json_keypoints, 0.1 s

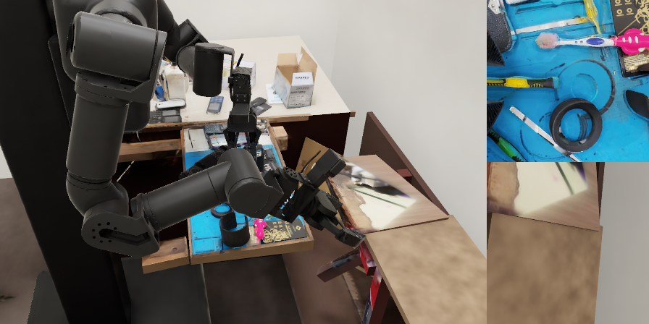R 470 -235 95, 79 11 -60, 14 -99 1, 108. L 247 46 80, -5 -25 -97, -98 21 0, 32. Camera 102 -937 836, 12 79 -60, 99 -15 0
{"right": {"points": [374.8, -248.3, 167.9, 460.2, -171.9, 94.7, 478.8, -298.5, 96.0]}, "left": {"points": [253.0, 76.4, 196.4, 221.6, 51.8, 80.3, 272.6, 41.0, 80.5]}}

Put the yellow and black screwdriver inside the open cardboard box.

{"left": {"points": [254.1, 71.1, 169.9, 225.4, 45.9, 53.9, 269.5, 36.6, 53.8]}}
